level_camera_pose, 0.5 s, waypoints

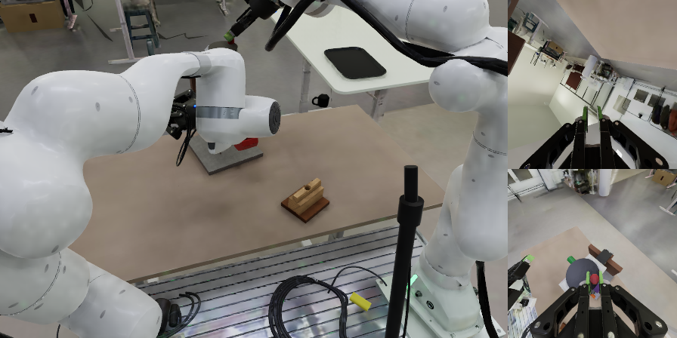R -67 405 1032, -68 71 21, 29 0 96, 19. L -238 518 802, -83 28 48, -32 47 -82, 23. Camera 834, 0 66 75, 100 0 0
R483601508432571521529500596019 L440629451417528548468547418023

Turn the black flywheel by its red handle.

R484601508432571520529500596004
